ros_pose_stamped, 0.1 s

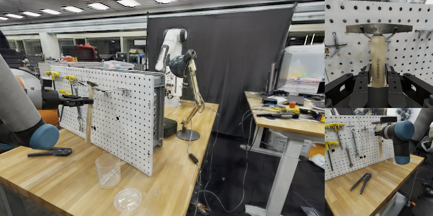R 578 136 289, 92 -34 -18, -35 -94 0, 24. Camera 157 -445 468, 84 45 -30, 48 -88 2
pose: {position: {x: 0.5778, y: 0.1364, z: 0.2892}, orientation: {x: 0.755, y: -0.135, z: 0.631, w: 0.115}}
gripper: {position: 0.0243}

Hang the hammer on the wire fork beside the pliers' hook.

pose: {position: {x: 0.5799, y: 0.1360, z: 0.2892}, orientation: {x: 0.753, y: -0.135, z: 0.633, w: 0.115}}
gripper: {position: 0.0000}
